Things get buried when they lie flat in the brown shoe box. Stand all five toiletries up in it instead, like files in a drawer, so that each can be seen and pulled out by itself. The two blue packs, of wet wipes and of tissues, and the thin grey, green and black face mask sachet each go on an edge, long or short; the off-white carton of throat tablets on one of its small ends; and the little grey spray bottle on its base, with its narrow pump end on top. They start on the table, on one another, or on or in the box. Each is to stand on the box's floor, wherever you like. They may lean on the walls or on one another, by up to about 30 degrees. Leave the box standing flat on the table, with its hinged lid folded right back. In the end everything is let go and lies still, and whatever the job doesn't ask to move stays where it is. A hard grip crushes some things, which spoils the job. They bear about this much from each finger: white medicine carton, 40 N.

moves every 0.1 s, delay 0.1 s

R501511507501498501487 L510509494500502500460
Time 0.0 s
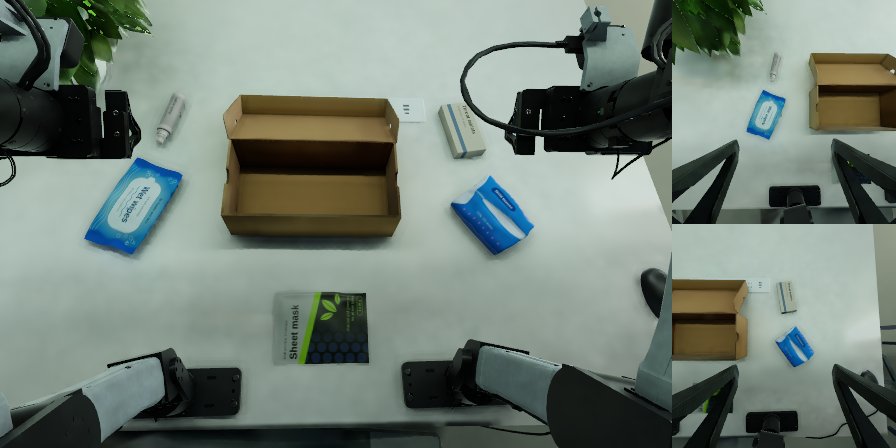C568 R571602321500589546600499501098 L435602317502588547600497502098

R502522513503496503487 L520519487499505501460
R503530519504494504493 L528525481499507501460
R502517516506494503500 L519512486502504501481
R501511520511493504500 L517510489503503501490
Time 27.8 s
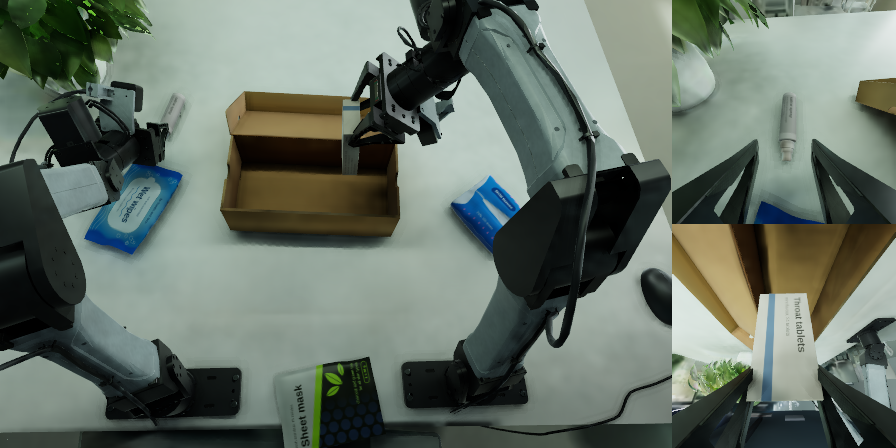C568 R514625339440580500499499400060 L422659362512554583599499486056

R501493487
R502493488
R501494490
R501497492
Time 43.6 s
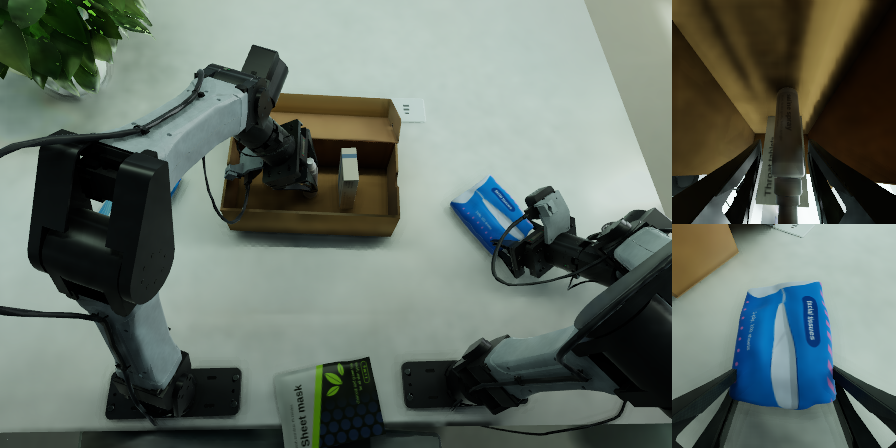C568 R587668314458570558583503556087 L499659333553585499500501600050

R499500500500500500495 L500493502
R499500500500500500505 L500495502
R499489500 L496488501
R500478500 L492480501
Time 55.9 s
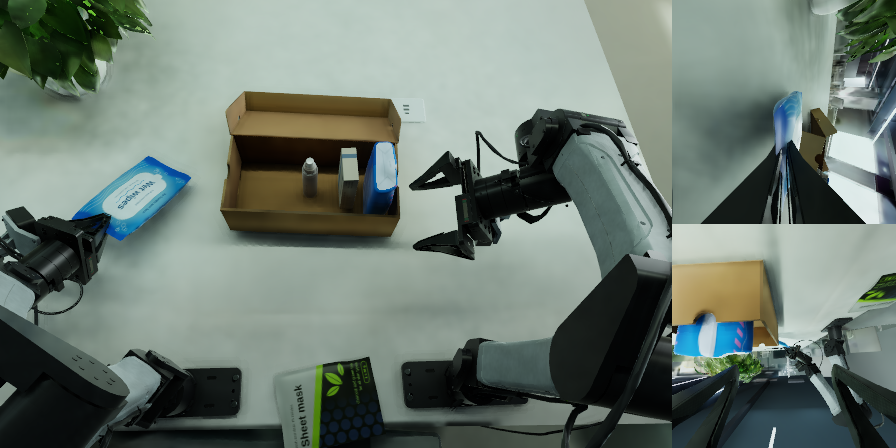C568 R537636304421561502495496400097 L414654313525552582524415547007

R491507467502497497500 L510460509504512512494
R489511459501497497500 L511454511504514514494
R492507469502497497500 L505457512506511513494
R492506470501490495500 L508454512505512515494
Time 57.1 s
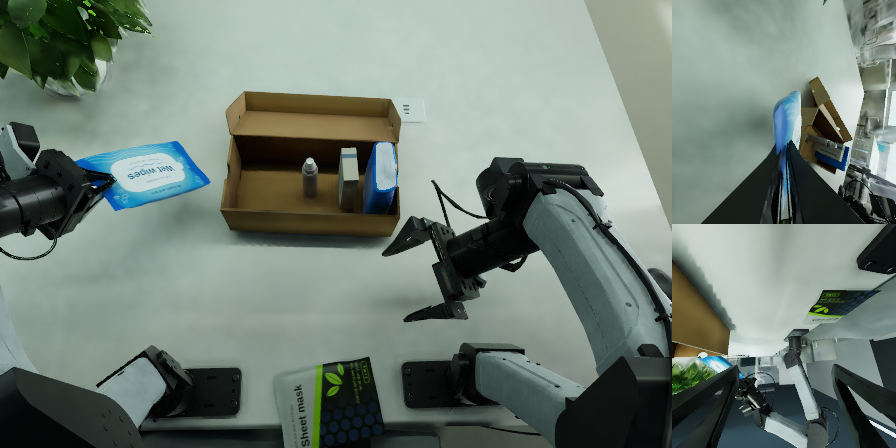C568 R529642280429566475529495404097 L427631317530574560565438544007

R497511462497472491500 L523449516503518521494
R499511464499472491500 L522456515501517520494
R500511465500472491500 L522462513499516519494
R501511467501473490500 L523467512499516519494
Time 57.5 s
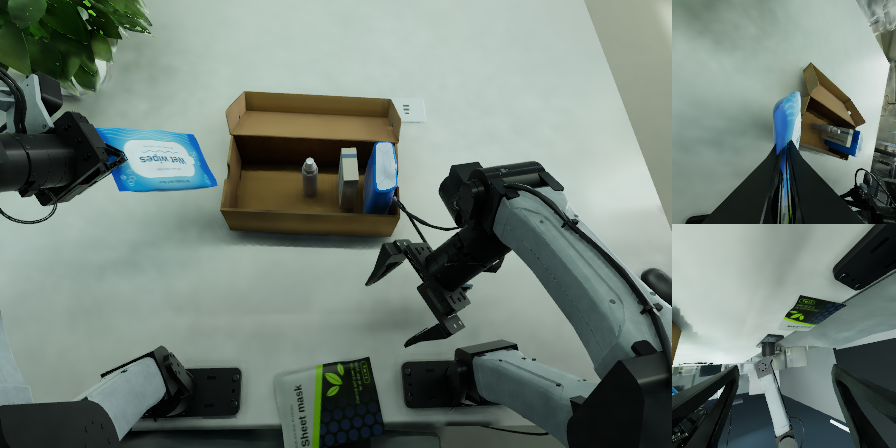C568 R526645270442569456554493416097 L436619320526583550584455531007

R502511469502473490500 L524468512500516520494
R503511471504474490500 L524471512500515520494
R503511474505474490500 L525473514500515519494
R503512476507475490500 L526477515501515519494
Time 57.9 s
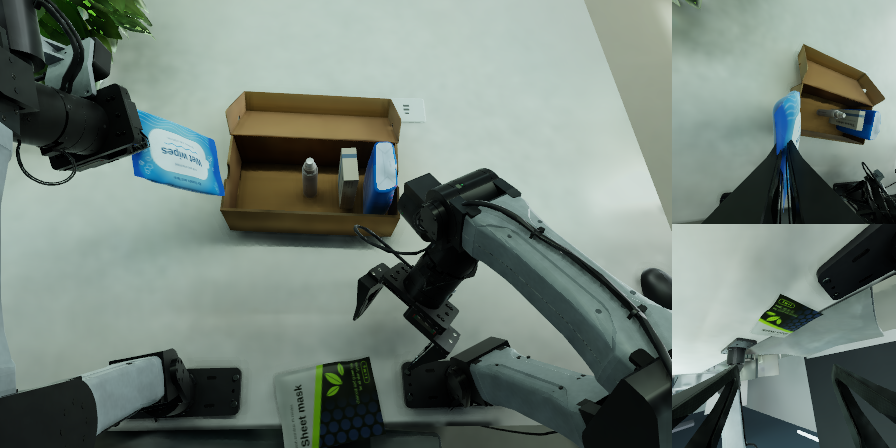C568 R524647260462573444576490435097 L446613322517591538595475516007

R503512480509476490500 L527481515501515519494
R502512482511477491500 L530484515501515518494
R502512484512477491500 L532487517501515518495
R501511486513477492500 L520488515503509512495
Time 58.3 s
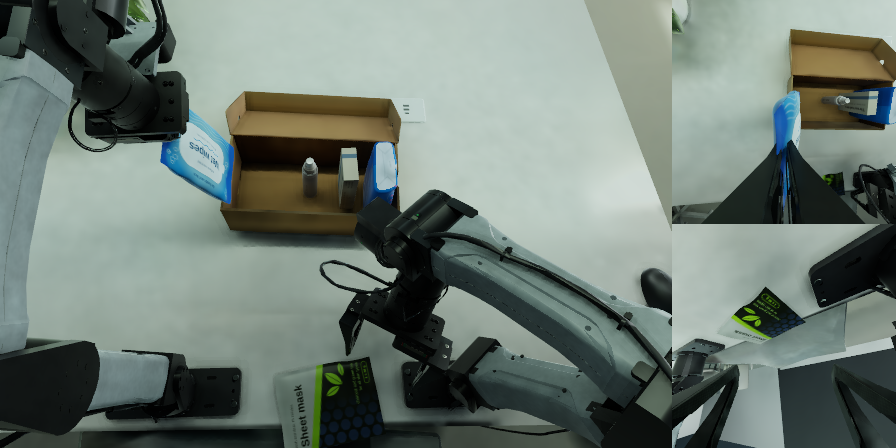C568 R523650252483579441590488459097 L457611325506596528600495498007

R500510489514478492500 L508489512505504506495
R499509491515479493500 L498488509507499502495
R497509493517479493500 L496485510508498500495
R495508495518479494500 L499485512509499499495
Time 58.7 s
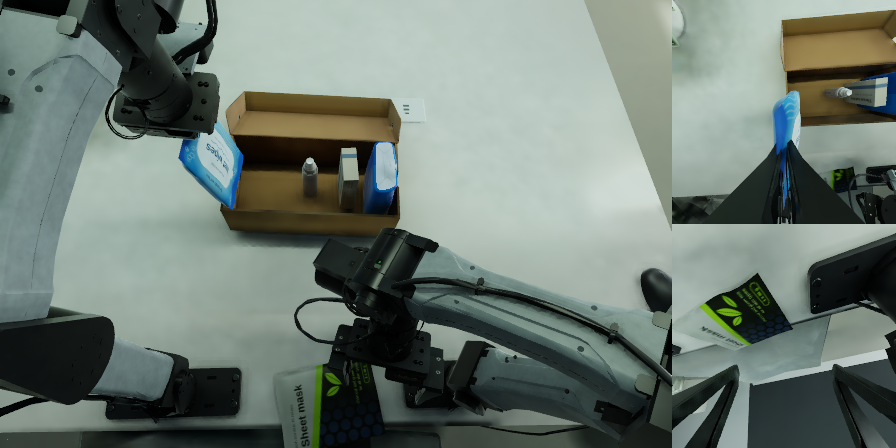C568 R523652245504585447597485483097 L459612325500597524600501493007

R494508496518480495500 L501485512509499498495
R494507497518480495500 L502486512508499497495
R494507497519480496500 L502490510507499498495
R493507497519480496500 L502493507505500498495
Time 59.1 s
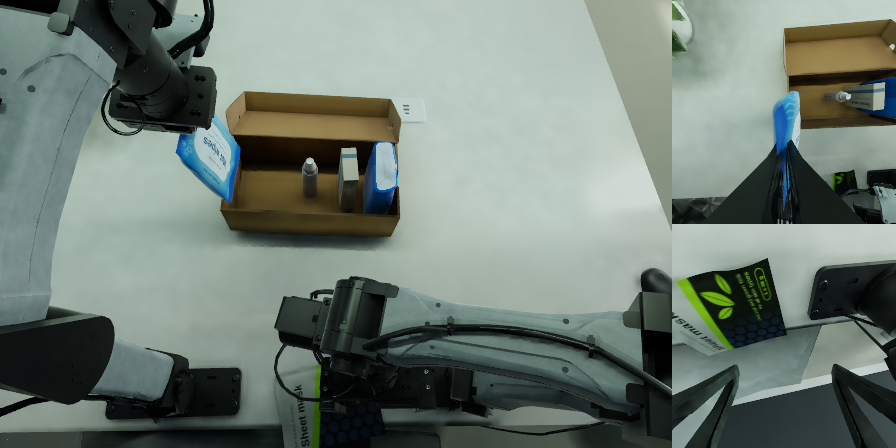C568 R522655240520590461598480506097 L459609327501596529600501493007

R492506497519480496500 L502497504503500498495
R492506498520480497500 L501498501
R491506498520480498500 L501498500
R492505499520480498500 L501499498
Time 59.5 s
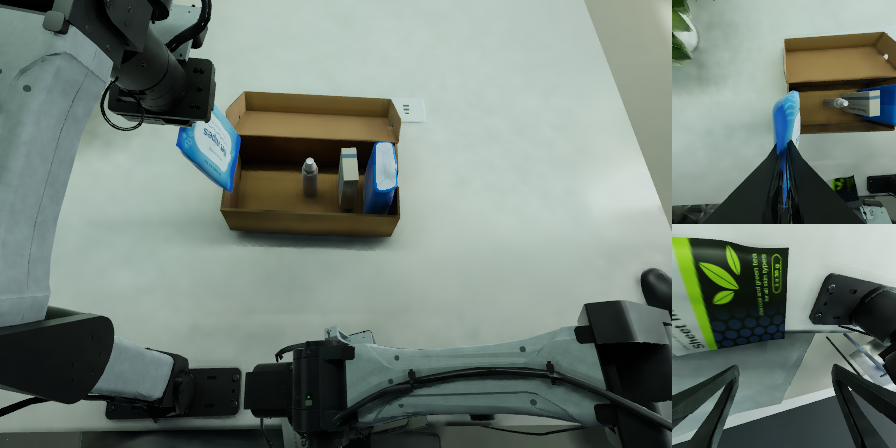C568 R521657235533592480593473526097 L459609329501595532600501494007

R491505500520480498500 L501499498
R490504500520479498500 L501500498
R491503500520478498500
R492502500520478498500
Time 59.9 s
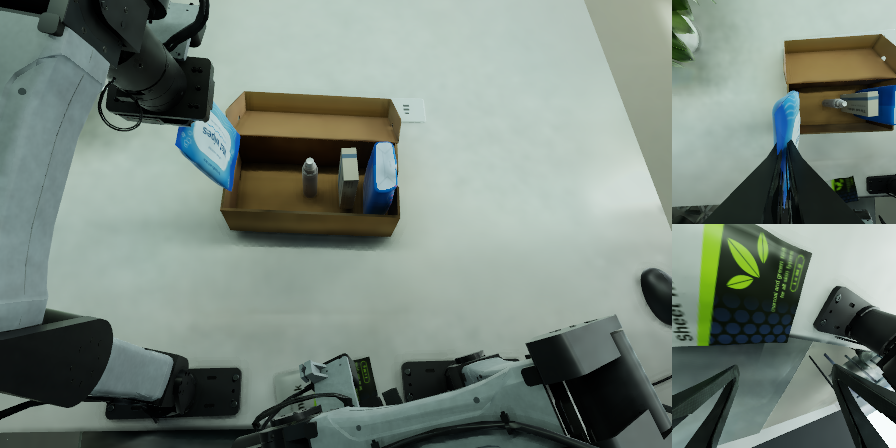C568 R519660231538593501584465542097 L459608328502595533600500494007

R494501502520478497500
R495500503521478496500
R495499503521478496500
R495498503521477497500
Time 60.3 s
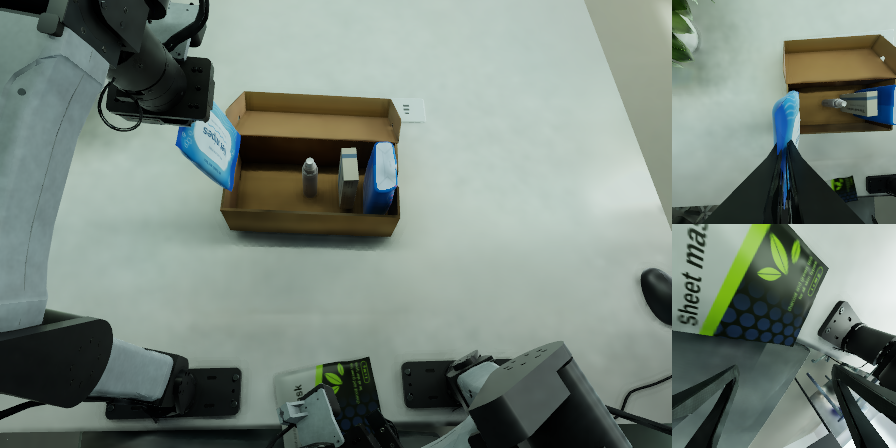C568 R517663227539589523571455554097 L459608328502595532600500494007

R495498504520476497500
R495497505520476497500
R493497505520475496500
R492496504520474496500
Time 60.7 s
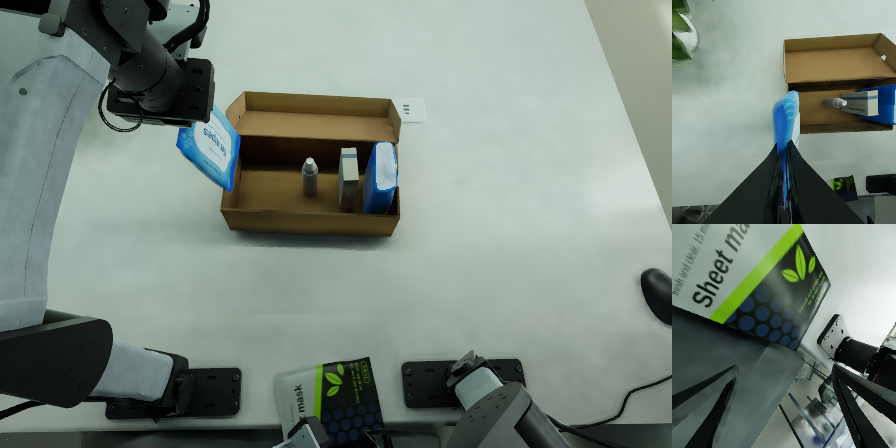C568 R517665224535583544556444561097 L459608328502595532600500494007

R492495504520473496500
R492494505520472496500
R492494505519472496500
R490493505519472496500
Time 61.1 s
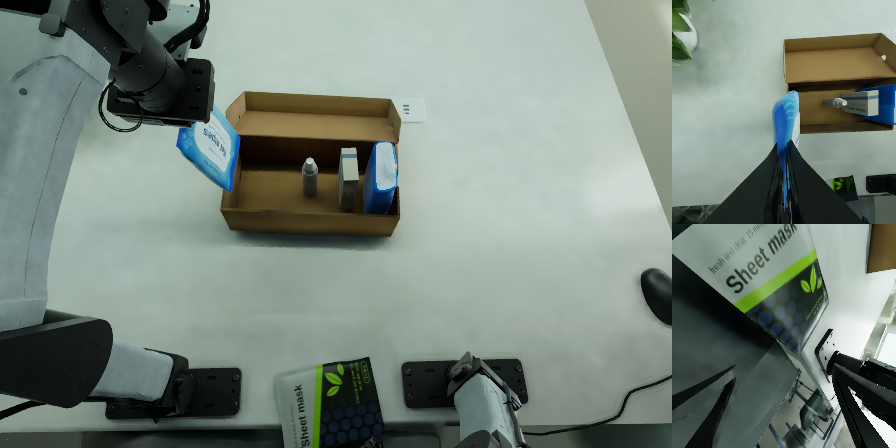C568 R516668222525574562538433564097 L459608328502595532600500494007

R489493505519471496500
R488493505518471496500
R488493504518470496500
R487493504517470496500
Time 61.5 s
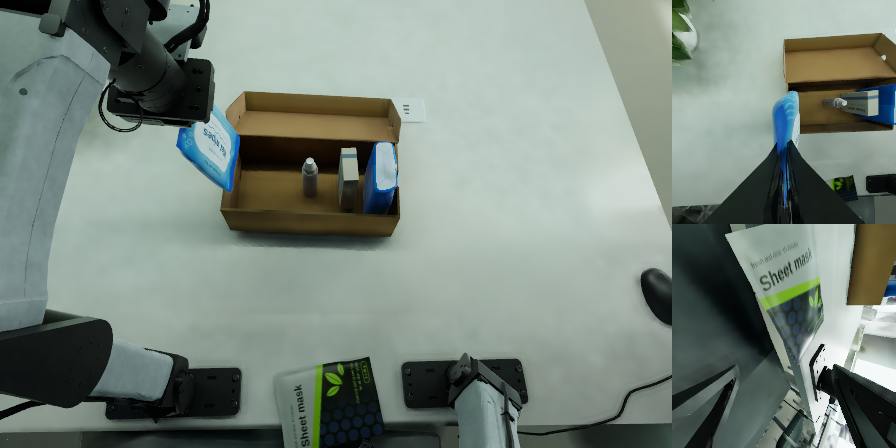C568 R515670221511565576520424562097 L459608328502595532600500494007

R487494504517470496500
R487495505517469496500
R487496506517469496500
R488498507517469497500
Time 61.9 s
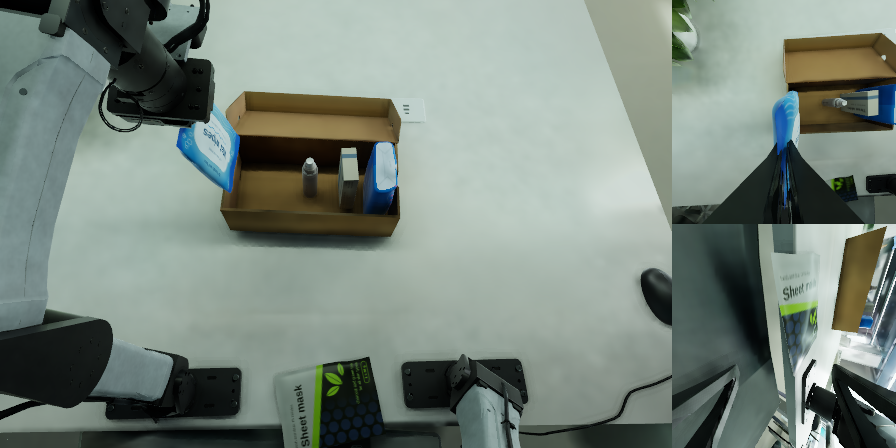C568 R514671220494555583501417555097 L459608328502595532600500494007

R486500506515469497500
R487499504511475499500
R487497502508483500500
R488495500505489502500
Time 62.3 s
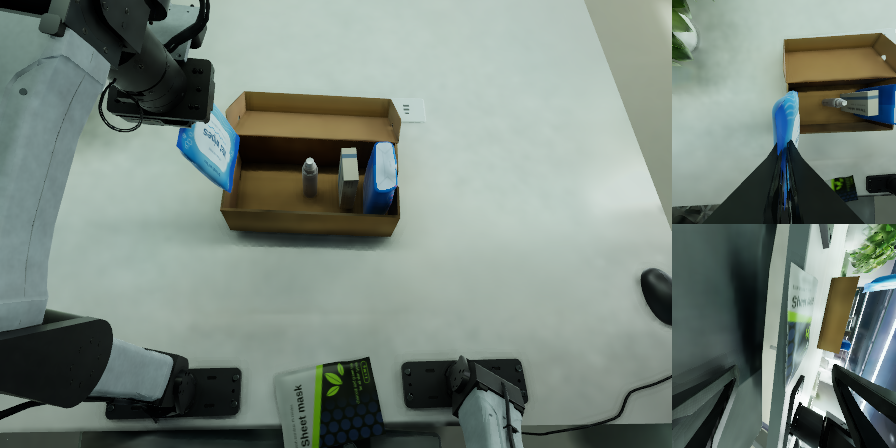C568 R513672222479548585487412546097 L459608328502595532600500494007

R490494501505491502500
R492494501505493502500
R493494501505493502500
R494495501504494501500
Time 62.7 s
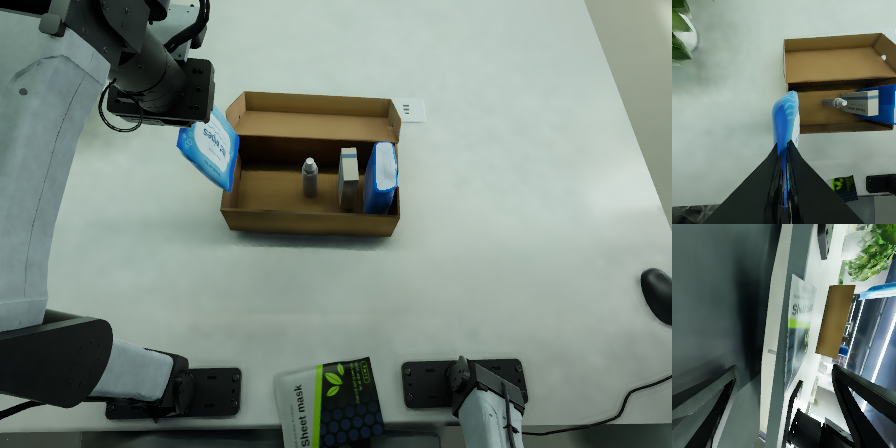C568 R512672221475547585486412545097 L459608328502595532600500494007

R496496502503496501500
R498497502503498500500
R500497501
R501498501
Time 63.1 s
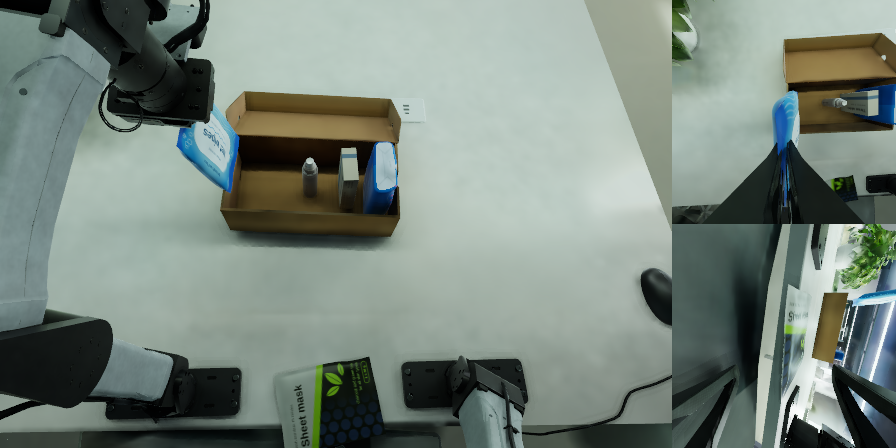C568 R510672221471545585485410542097 L459608328502595532600500494007

R501498501
R501498500
hold
hold
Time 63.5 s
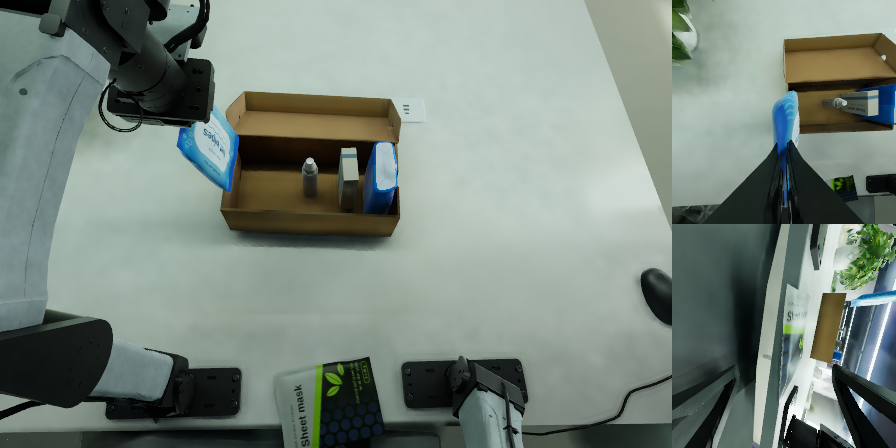C568 R511671222471544585485410541097 L459608328502595532600500494006

hold
hold
hold
R496507505498499501460 L500500500499498493495
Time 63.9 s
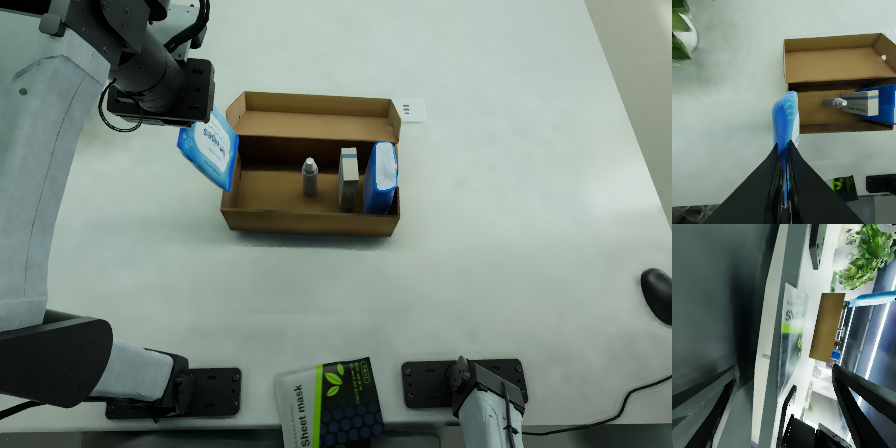C568 R511671222471543585485410541097 L459608328502595532600500494006

R493513512498498501460 L501500501498496486495
R490513521498498501460 L502511504496496486495
R487511525498498502473 L504521506495497489495
R488507516496498502483 L509530508493500493495
